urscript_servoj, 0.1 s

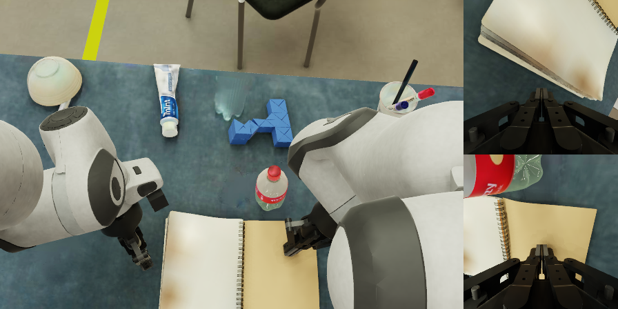R joints 14 9 -11 -157 54 140 -96, 303 -163 37, -22 48 -85, 2 -86 -50, 1. L joints -6 7 -13 -157 -33 141 25, 268 101 46, -39 -25 -89, -76 -46 46, 1. Camera 48 -63 1008, 41 2 -91, 4 -100 0
servoj([0.2470, 0.1578, -0.1954, -2.7413, 0.9347, 2.4373, -1.6781]) # right
rq_move(251) # right
servoj([-0.1027, 0.1199, -0.2191, -2.7445, -0.5716, 2.4692, 0.4298]) # left
rq_move(251) # left

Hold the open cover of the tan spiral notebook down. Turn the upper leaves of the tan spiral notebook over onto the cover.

servoj([0.2340, 0.1744, -0.1959, -2.7265, 0.9691, 2.4050, -1.7051]) # right
rq_move(255) # right
servoj([-0.1608, 0.1191, -0.2210, -2.7242, -0.3434, 2.5249, 0.3546]) # left
rq_move(254) # left
